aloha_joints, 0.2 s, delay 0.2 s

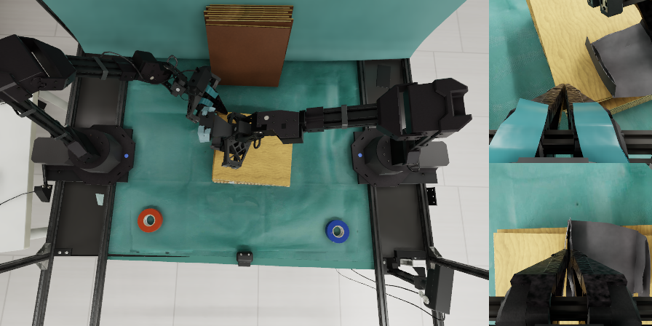R joints -3 22 0 5 41 1, 7 65 102, -4 46 -89, 99 -8 -9, 3. L joints 39 11 38 92 -50 -50, 126 66 90, -34 -79 -51, -92 39 1, 0. Camera -162 16 794, 17 -2 -98, 0 -100 2
[0.689, 0.193, 0.660, 1.609, -0.864, -0.876, 0.00, -0.051, 0.376, 0.002, 0.087, 0.717, 0.017, 0.05]

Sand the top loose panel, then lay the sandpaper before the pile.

[0.653, 0.232, 0.654, 1.557, -0.866, -0.813, 0.00, -0.051, 0.390, 0.023, 0.089, 0.679, 0.014, 0.00]
